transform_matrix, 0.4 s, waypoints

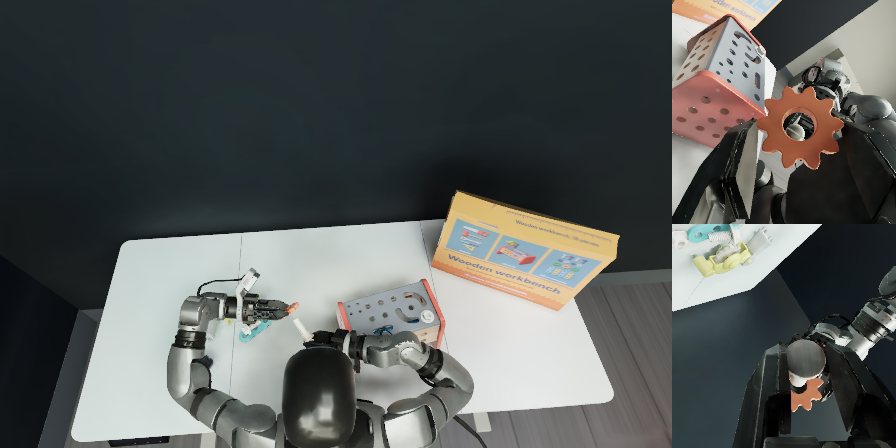R 202 43 223, 29 91 -31, -73 41 54, 26. L 260 97 268, -7 -99 -12, -60 -5 80, 53. Camera -96 -23 1140, 56 -1 -83, -5 -100 -2
right matrix: -0.617 -0.733 0.288 0.202 -0.070 0.415 0.907 0.043 -0.784 0.539 -0.307 0.223; gripper: 0.026
left matrix: 0.800 -0.596 -0.068 0.260 -0.124 -0.053 -0.991 0.097 0.587 0.801 -0.116 0.268; gripper: 0.053

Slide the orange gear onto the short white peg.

right matrix: -0.617 -0.733 0.288 0.202 -0.069 0.414 0.907 0.043 -0.784 0.540 -0.306 0.223; gripper: 0.000
left matrix: 0.800 -0.596 -0.069 0.249 -0.125 -0.054 -0.991 0.089 0.587 0.801 -0.118 0.257; gripper: 0.012
